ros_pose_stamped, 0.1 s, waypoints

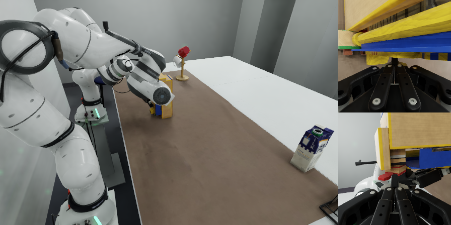R 365 6 254, 15 96 -25, -4 -25 -97, 0. L 359 62 88, 36 -60 -72, 1 -77 64, 0. Camera 146 -903 647, 28 80 -53, 95 -33 0
right_pose: {position: {x: 0.3649, y: 0.0056, z: 0.2540}, orientation: {x: -0.788, y: 0.061, z: -0.046, w: 0.610}}
right_gripper: {position: 0.0000}
left_pose: {position: {x: 0.3589, y: 0.0621, z: 0.0885}, orientation: {x: 0.924, y: 0.065, z: 0.170, w: 0.335}}
left_gripper: {position: 0.0001}

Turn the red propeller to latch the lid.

right_pose: {position: {x: 0.3672, y: 0.0106, z: 0.2668}, orientation: {x: -0.791, y: 0.050, z: -0.038, w: 0.609}}
left_pose: {position: {x: 0.3582, y: 0.0626, z: 0.0884}, orientation: {x: 0.924, y: 0.064, z: 0.173, w: 0.336}}
left_gripper: {position: 0.0000}
